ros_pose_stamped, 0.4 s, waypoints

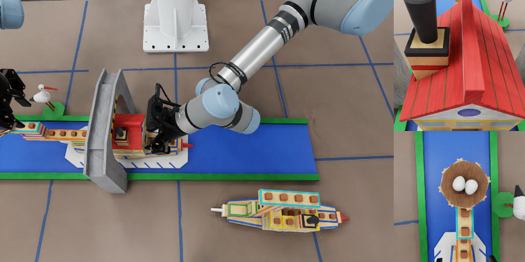R 510 -395 216, -1 1 -100, -100 7 1, 57. L 531 -97 72, -6 -63 -78, -100 9 0, 58. Camera 845 -9 791, -42 7 -91, 8 100 5
right_pose: {position: {x: 0.5097, y: -0.3947, z: 0.2157}, orientation: {x: -0.680, y: 0.733, z: 0.005, w: 0.001}}
right_gripper: {position: 0.0571}
left_pose: {position: {x: 0.5308, y: -0.0969, z: 0.0723}, orientation: {x: 0.638, y: -0.694, z: 0.225, w: 0.246}}
left_gripper: {position: 0.0576}

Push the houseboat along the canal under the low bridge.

right_pose: {position: {x: 0.5082, y: -0.3993, z: 0.2030}, orientation: {x: -0.679, y: 0.734, z: 0.007, w: 0.004}}
right_gripper: {position: 0.0573}
left_pose: {position: {x: 0.5316, y: -0.0900, z: 0.0836}, orientation: {x: 0.637, y: -0.694, z: 0.226, w: 0.247}}
left_gripper: {position: 0.0580}
